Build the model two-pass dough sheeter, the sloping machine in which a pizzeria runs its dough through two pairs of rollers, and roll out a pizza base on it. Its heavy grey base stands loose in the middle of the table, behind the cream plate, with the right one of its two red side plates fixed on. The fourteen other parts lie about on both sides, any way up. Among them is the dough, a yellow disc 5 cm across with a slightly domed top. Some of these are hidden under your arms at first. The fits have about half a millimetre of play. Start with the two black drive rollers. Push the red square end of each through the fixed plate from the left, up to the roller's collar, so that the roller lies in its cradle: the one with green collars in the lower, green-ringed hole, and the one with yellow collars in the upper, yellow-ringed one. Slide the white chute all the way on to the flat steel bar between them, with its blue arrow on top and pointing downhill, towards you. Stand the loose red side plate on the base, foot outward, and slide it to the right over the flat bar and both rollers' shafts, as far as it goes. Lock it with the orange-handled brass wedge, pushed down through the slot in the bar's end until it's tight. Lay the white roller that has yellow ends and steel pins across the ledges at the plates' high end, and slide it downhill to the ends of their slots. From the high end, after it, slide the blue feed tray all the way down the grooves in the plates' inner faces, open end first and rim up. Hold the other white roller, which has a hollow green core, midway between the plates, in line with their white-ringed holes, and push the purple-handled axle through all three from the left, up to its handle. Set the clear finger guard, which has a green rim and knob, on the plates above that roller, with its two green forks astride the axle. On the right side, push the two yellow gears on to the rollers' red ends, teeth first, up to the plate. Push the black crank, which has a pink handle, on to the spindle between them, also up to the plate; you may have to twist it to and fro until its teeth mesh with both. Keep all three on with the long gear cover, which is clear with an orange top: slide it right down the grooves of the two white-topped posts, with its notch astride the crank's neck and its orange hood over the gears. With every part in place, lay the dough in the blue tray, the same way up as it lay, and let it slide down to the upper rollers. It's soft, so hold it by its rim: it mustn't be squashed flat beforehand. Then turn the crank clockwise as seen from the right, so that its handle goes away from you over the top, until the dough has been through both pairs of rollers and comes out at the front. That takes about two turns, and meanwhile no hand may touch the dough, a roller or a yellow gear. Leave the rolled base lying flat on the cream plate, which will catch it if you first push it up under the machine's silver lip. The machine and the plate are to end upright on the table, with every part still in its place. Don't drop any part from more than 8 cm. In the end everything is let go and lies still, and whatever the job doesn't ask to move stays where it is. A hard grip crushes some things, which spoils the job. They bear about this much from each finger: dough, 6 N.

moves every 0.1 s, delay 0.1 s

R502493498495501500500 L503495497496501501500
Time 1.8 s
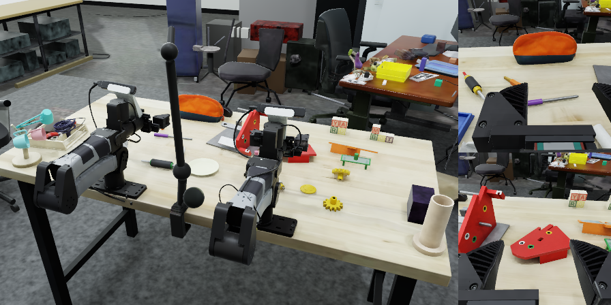C530 R547644537529506595596496471093 L436644581538506592592503462093

R505487497490501500500 L506491494492503501500
R508467495484502499500 L510476488489505502500
R511445495483502497500 L512462485487506501500
R515433499478500497500 L514454479483507503500
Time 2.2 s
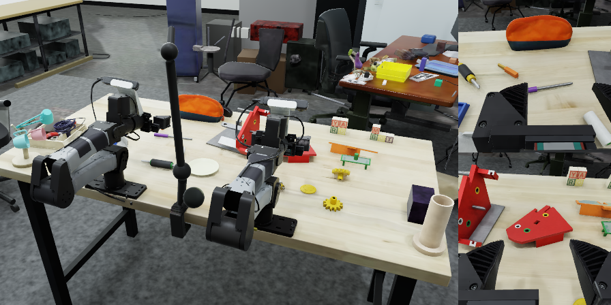C530 R549643535531530590595493469093 L439644576542524588590502456093

R520431501474499499500 L513452476480507505500
R525433506472497501500 L511450474480506506500
R527435511473495503500 L508449474481505507500
R528445513477493505500 L504454477483504508500
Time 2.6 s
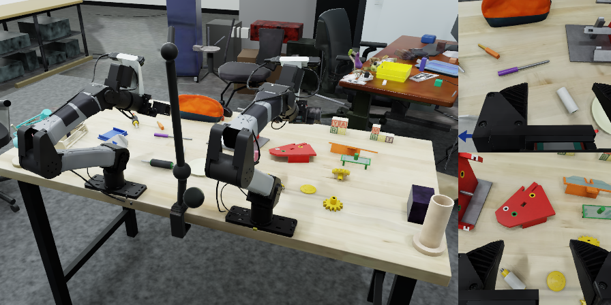C530 R557628533528567569595490472093 L442633564546554571585498447093

R529454515480493506500 L502457480485503508500
R526467513485493506500 L500464484488503508500
R523470513489493506500 L500468487491502507500
R518477509493494505500 L500474491494501506500
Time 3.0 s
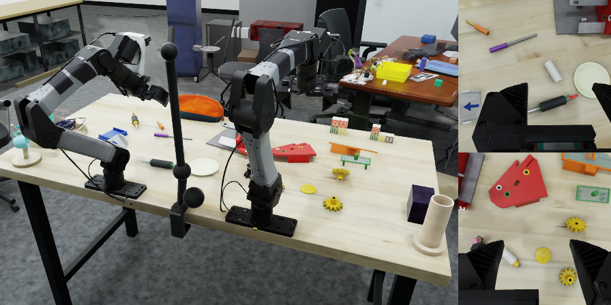C530 R565620535515587547597496477093 L441623556541572556582498442093

R516482510496494504500 L500478493496501504500
R509486507500495501500 L500485499
R505487507503496499500 L501489502
R501488505504497498500 L501493503
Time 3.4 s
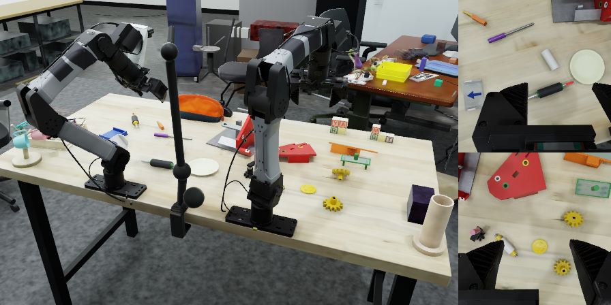C530 R569619537509591541598499481093 L441619553539576552581499441093

R501488504504498499500 L501493503
R501490504504499499500 L501494503
R501489504504499499500 L501493503
R501492503503499499500 L501495502
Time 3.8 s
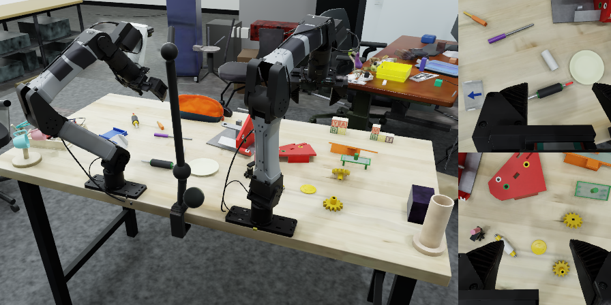C530 R569617537509590543598499482093 L441618553539576552581499441093

R501495502 L501497501
hold
hold
hold
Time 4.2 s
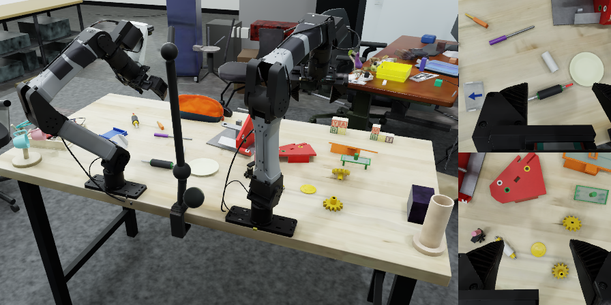C530 R569616538509589545598499483093 L441618554539575553581499442093

hold
hold
R494502502500496496500 L498509499498504505477
R488505504500491492500 L497518498497507509476
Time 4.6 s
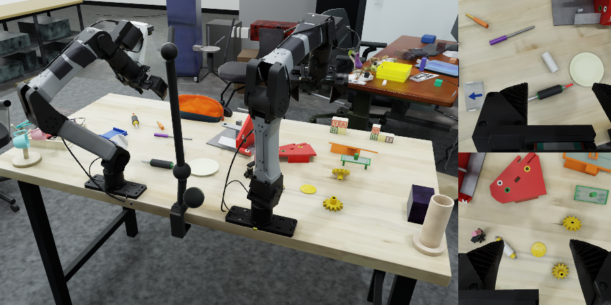C530 R569616538510589545598498483093 L441618554539576553581499441082

R481510504500485489500 L495525498496513515465
R475514501499481486500 L494531497496518519476
R471516502499477482500 L492539497494525523479
R468519503499474480500 L490542497493531524490
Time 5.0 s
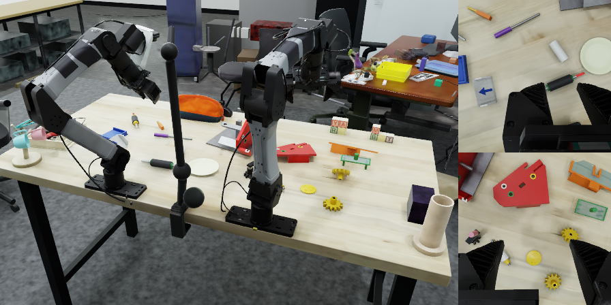C530 R563618542511585551599486501093 L438624554530583547574511433042

R466523504499471477500 L489546496491537523495
R466525504499470476500 L490547494490542521500
R465526504500470474500 L491549493489547516500
R465526504500470474500 L491550493487549512500
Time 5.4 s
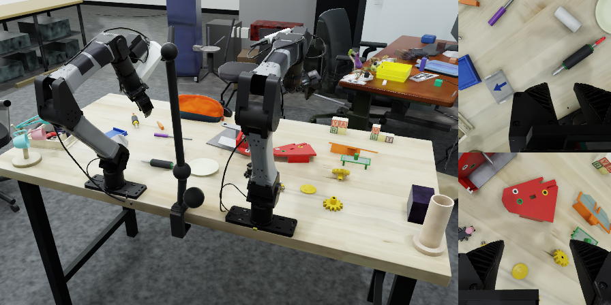C530 R550624547512580559587464533093 L431638555519594529547517413038

R466527504501471473500 L492551492487551505500
R467527505502471473500 L493551491487552499500
R468529505503472472500 L496547492490549492500
R468528505503472472500 L499543494493545487500
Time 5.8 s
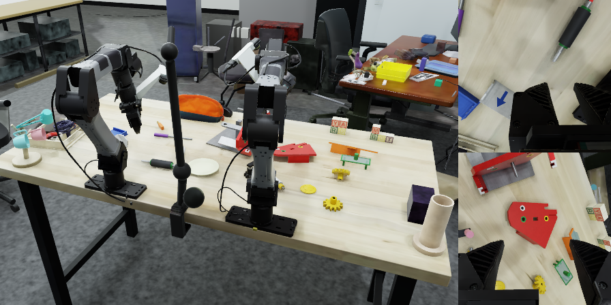C530 R535630552508573568559441555093 L425654554519598503507502400038

R467529506504473472500 L503540494496537485500
R467529507506473471500 L506537493499530484500
R468530506507474471500 L510531492500521487500
R469530505507475472500 L513527491500514490500
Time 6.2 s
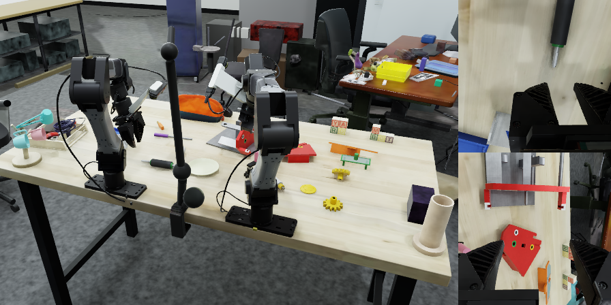C530 R521637558501563577522424561093 L424667554528596491478497403038

R473528504507478474500 L513516492500507492500
R475527503507481475500 L510509492499504493500
R479526502506484478500 L509504494499502494500
R483526501504487480500 L509504494499502494500
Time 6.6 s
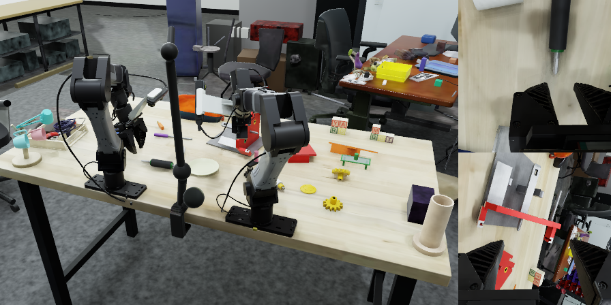C530 R510641561494553585491415552093 L424670554529595490473499404038

R488525500502490483500 L509504494499501494500
R490523499502492486500 L509504494499501495500
R496519497501496490500 L507502496499501496500
R501517495499499493500 L504500498500501497500
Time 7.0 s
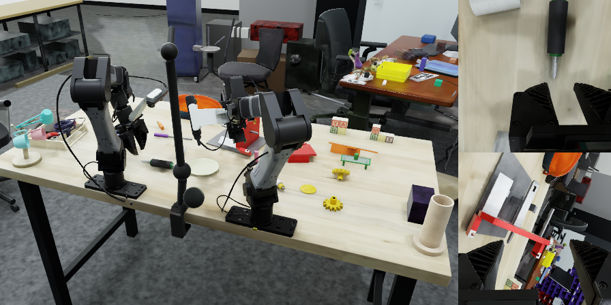C530 R505644563490549587475415545093 L426671553532594489472498404038

R504515494498501495500 L503500499
R503513495498501497500
R503513495498501497500
R503513495498501497500
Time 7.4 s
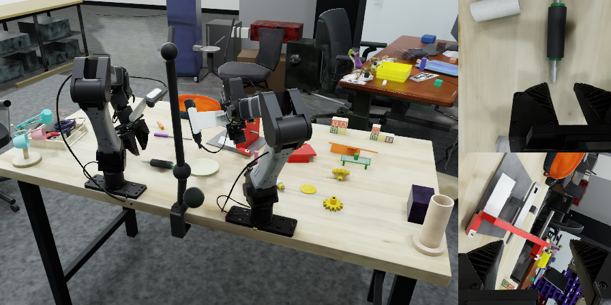C530 R505645563491550586473415546093 L427671552534593489472499404038

R503510496498501498500
R502505498
R501502499
R500502499
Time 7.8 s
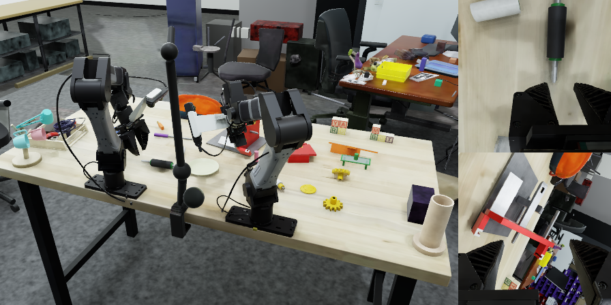C530 R505647562492551586471417547093 L427671552534593489472499404038

hold
hold
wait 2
L500509501
L501519502501499501500
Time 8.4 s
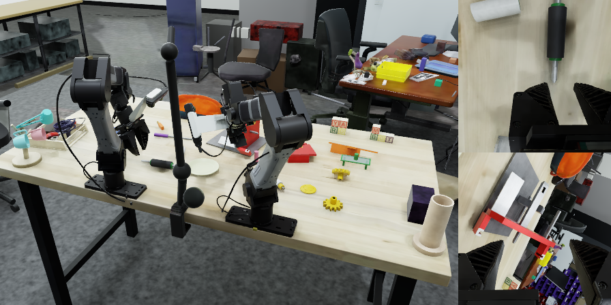C530 R506648562493551586471417547093 L427672553534594490472500404038

L503526499
L504528495497499501500
L504523494496499501500
L503519494496498501500
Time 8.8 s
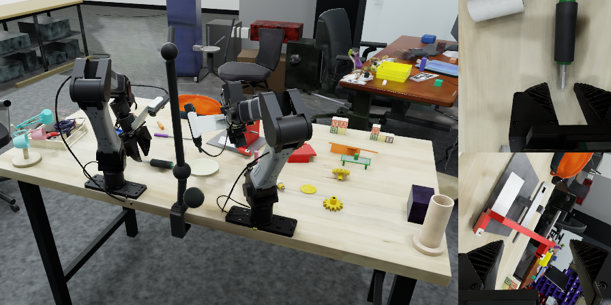C530 R506648562493551586471417547093 L428680553534594492470502405038

L502511496497498501500
L501506496497498501500
L500503498497498501500
L499502499497499501500
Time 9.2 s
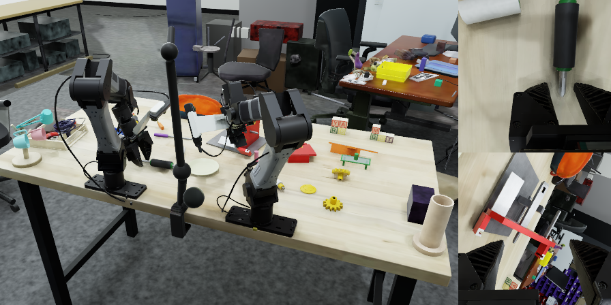C530 R506648562493551586471417547093 L429683553534594491471502404038

L499502499
hold
hold
hold
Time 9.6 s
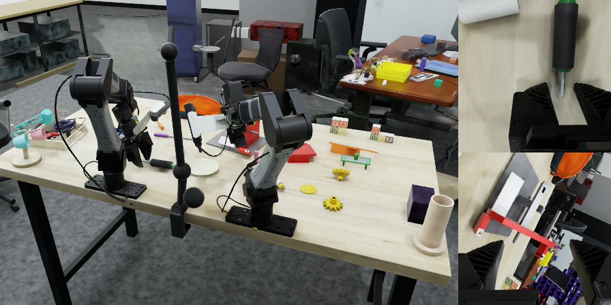C530 R506648562493551586471417547093 L429683552533594489471499404038

hold
hold
L500499502
L500499502501500500462
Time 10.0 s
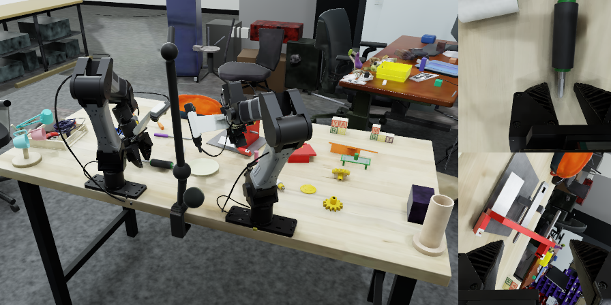C530 R506648562493551586471417547093 L429684552533594489472499404038

L500499502501500500462
L500499502501500500486
L500499502501500500492
L500499502501500500492
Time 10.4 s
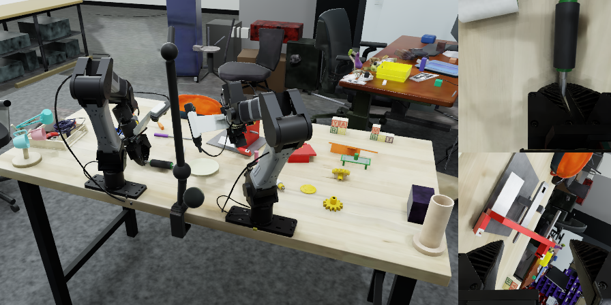C530 R506648562493551586471417547093 L429684552533594489472499404008

L500499501501500500492
hold
hold
hold
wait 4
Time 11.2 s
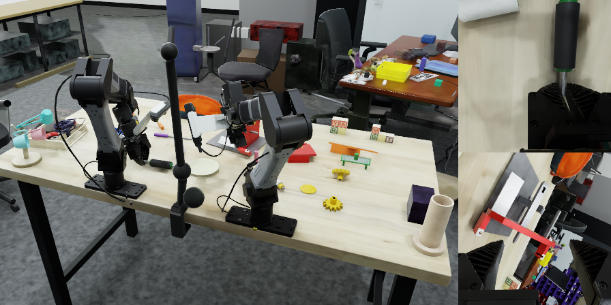C530 R506648562493551586471417547093 L428683552532594490472499404008

hold
R514491501501505501500 L500487502
R527482502502509501500 L500474503502500500492
R541476501503513502500 L512467506505501499492
R550468503506516502500 L524467507507502498492
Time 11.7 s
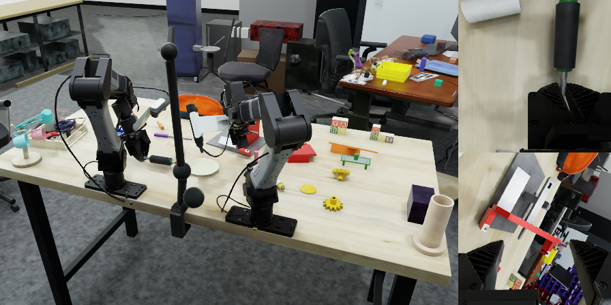C530 R512649561498554584474418552093 L429677554532594492470503405008

R557464504506518502500 L542471510509502498492
R561464504505520501500 L554473515511501498492
R560466504504519500500 L561476522511500497492
R557469504504518500500 L560480527510498497492
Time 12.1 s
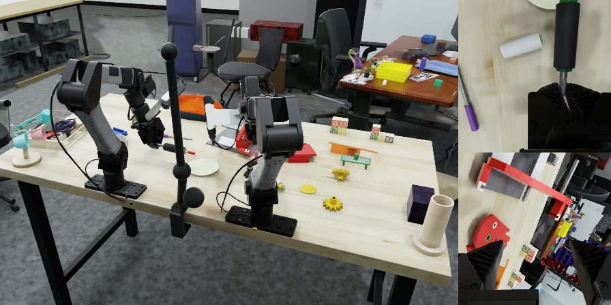C530 R531644560516554583486418556093 L447666559536593504460519410008

R550472503504515500500 L555488536509499497492
R544475503503513499500 L550494543510501497492
R534479503502510499500 L541498553512502496492
R528479504502508499500 L535501558512504495492
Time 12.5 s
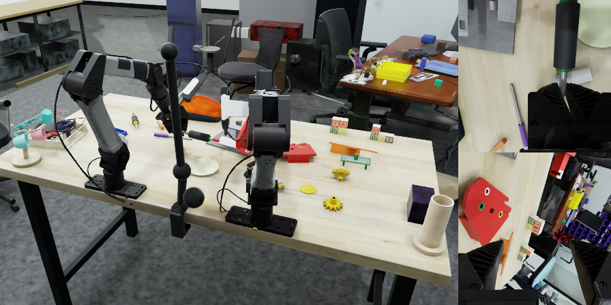C530 R546640560530553579495418557093 L467662574543589516459536416008

R518481504503505499500 L523506561511506495492
R511483504503503499500 L516510563511508495492
R506484503503501499500 L509512559510508494492
R506484504503501499500 L509511553509509493492
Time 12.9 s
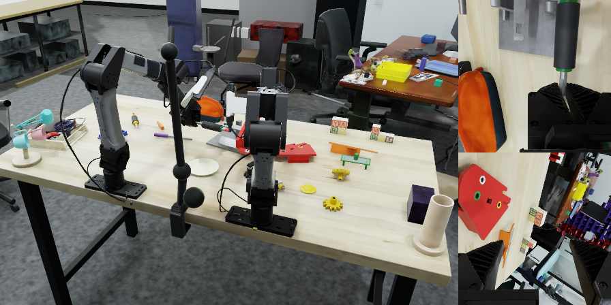C530 R549639560533553578497418557093 L475663596550582527459550424008

R506484504503501499500 L513516530505509495492
R506484504503501499500 L518520513503507497492
R504488503 L518521498500505498492
R502494501 L516522490498504500492
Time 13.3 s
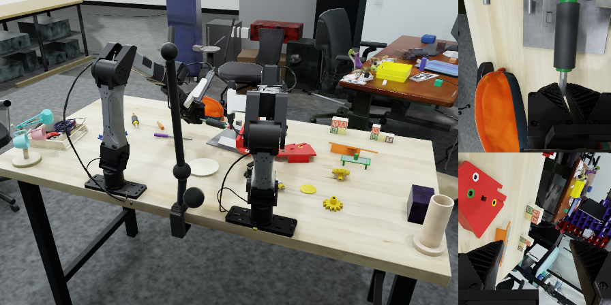C530 R550636561534551579498417555093 L480666606556576531458559431008

L511525486496502501492
L506528486495501502492
L500525489495499502492
L496522492495499503492
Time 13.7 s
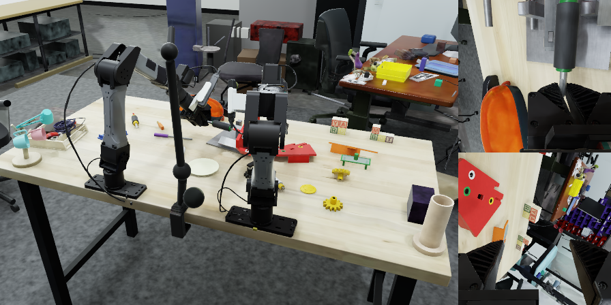C530 R551635561534551579497417555093 L485668603558575530457560433008

L495519494495499503492
L495518495496499502492
L495518495496499502492
L495517494496499502492
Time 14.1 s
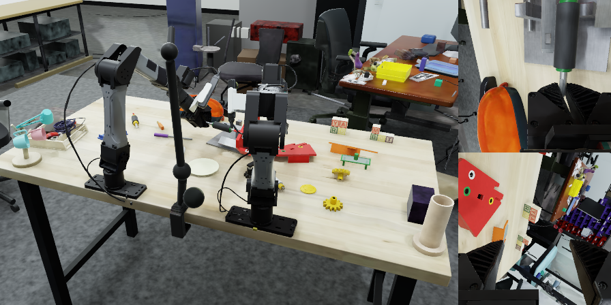C530 R551635561534551579497417555093 L485669603558576530457560432008

L495515495496499502492
L497509497498499502492
L498504499
L499502500
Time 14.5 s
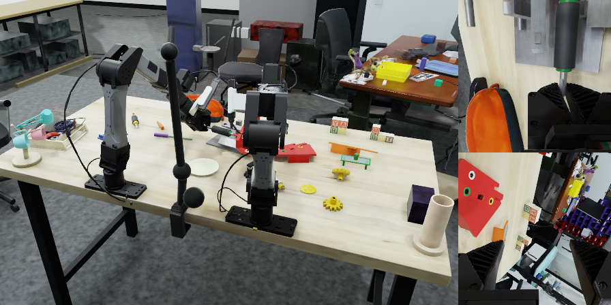C530 R551635561534551579497417555093 L484672602556578528456557430008

hold
hold
hold
R490499498500498501500 L502502498
R480497495501496503500 L503504496
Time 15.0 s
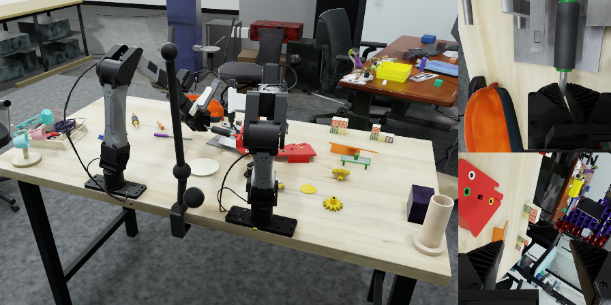C530 R550636561534552579497417556093 L483673602556578528456556430008

R467495491502494506500 L504505495
R458491488505492508500 L505506495499501499492
R449496483505491511500 L505505496
R443505480504490513500 L505505495
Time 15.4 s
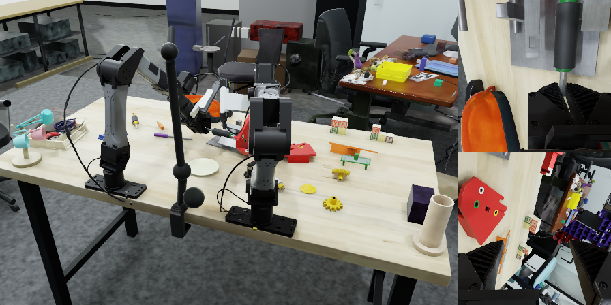C530 R538633558522551583496415553093 L484675601556578527456556430008

R443523478502491514500 L504503495
R447541477499492514500 L503501497
R458550479497495511500
R466547482498497510500
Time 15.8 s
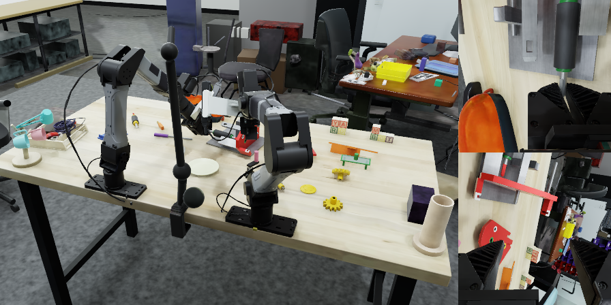C530 R517639551501551586499414551093 L485675600557578527456556430008

R475542485499499508500
R480539487499500506500
R486534489498501505500
R491531491498502503500
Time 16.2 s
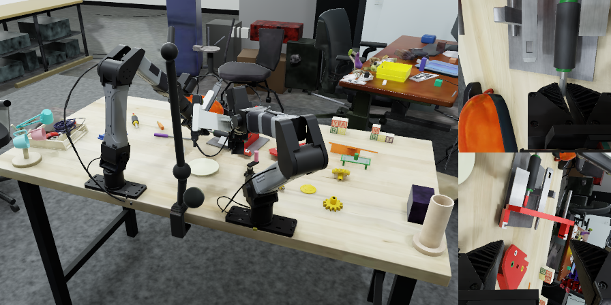C530 R508648548493551586502414551093 L485675600557578527456556430008

R497523493499503502500
R501519494498503501500
R504516496498503500500
R504514496498503500500
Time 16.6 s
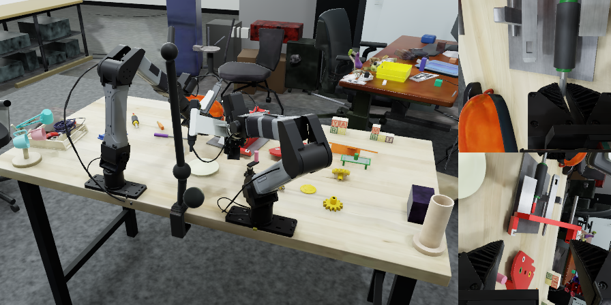C530 R506651547492550586505414551093 L485675600557578527456556430008

R504514496498502499500
R504514496
R503511497
R502506498
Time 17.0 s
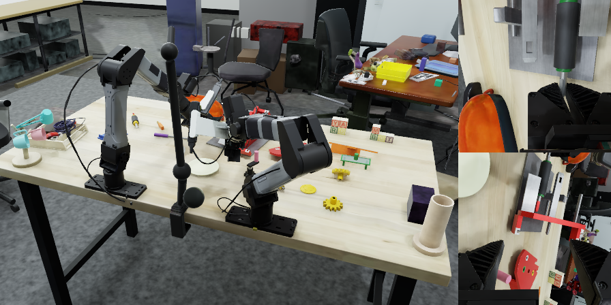C530 R507654547493552585505415552093 L485675600557578527456556430008

R500502499
hold
hold
hold
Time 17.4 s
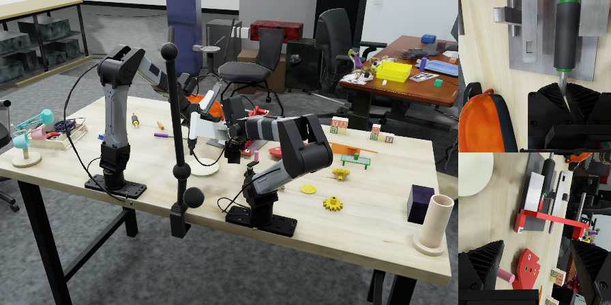C530 R507654546494552585505415552093 L485675600557578527456556430008

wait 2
L502500499
L503500498
L503500498
L503501498
L502501499
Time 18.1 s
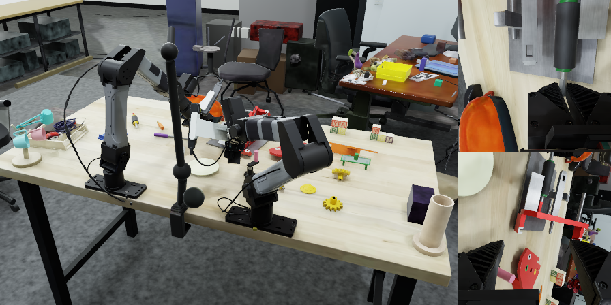C530 R507654546494552585505415552093 L487675599557577527456557430008

L502501499
L501501499
L503501498
L505501496
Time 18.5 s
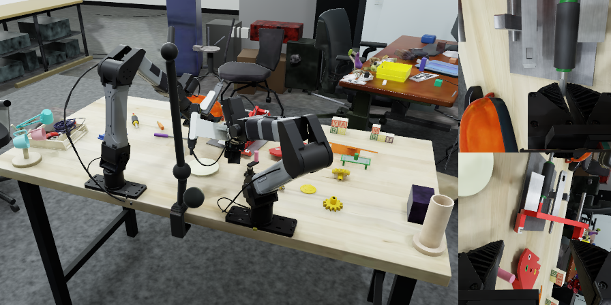C530 R507654546494552585505415552093 L487675599557577527456557430008

L507500495
L508500494
L509499494
L509499495
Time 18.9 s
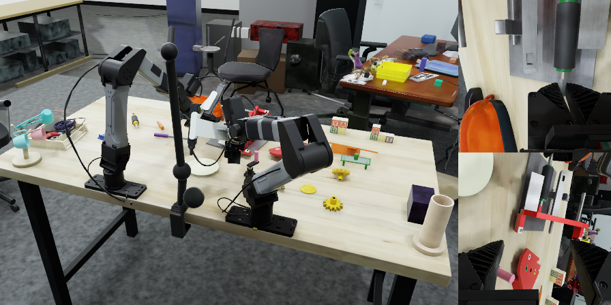C530 R507654546494552585505415552093 L489675597557578527457557430008

L508498497
L509497498
L510496498501501499492
L510495499
